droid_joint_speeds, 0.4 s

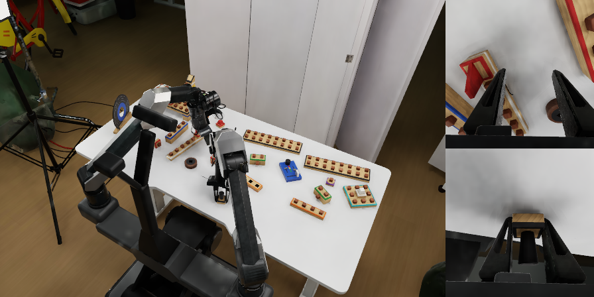R joints 44 139 -99 70 8 21, 222 -90 15, -30 -13 -94, 38 -93 1, 31. L joints -25 147 -132 67 -3 6, 428 122 56, 15 -11 -98, -52 -86 2, 56. Camera -457 -517 1042, 61 38 -69, 53 -85 0

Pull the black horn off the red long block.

[-0.01, 0.00, 0.00, 0.00, 0.00, 0.00, 0.26, 0.00, 0.05, -0.11, 0.09, 0.00, 0.00, 0.39]
